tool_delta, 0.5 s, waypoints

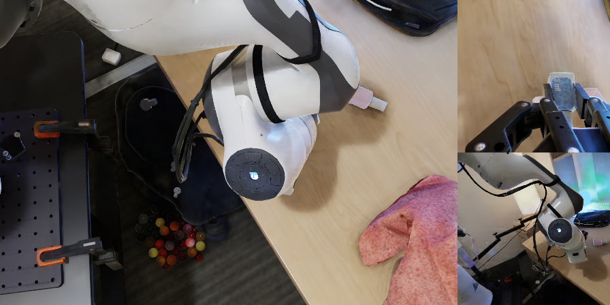R 129 874 377, 29 75 60, 80 -53 29, 28. Camera 926, 0 95 31, 100 0 0

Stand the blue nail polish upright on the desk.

R468508482501490382472
